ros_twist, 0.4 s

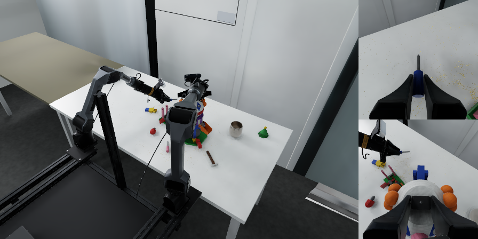R 413 -90 255, 52 45 -72, 65 -76 0, 30. L 546 182 60, 64 -48 -60, -58 -81 2, 15. Camera -458 -636 948, 63 45 -63, 59 -81 1

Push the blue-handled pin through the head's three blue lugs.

right_twist: {linear: {x: 0.000, y: 0.000, z: 0.000}, angular: {x: 0.00, y: 0.00, z: 0.00}}
right_gripper: {position: 0.016}
left_twist: {linear: {x: -0.109, y: -0.123, z: 0.147}, angular: {x: -0.62, y: 0.30, z: -0.09}}
left_gripper: {position: 0.000}
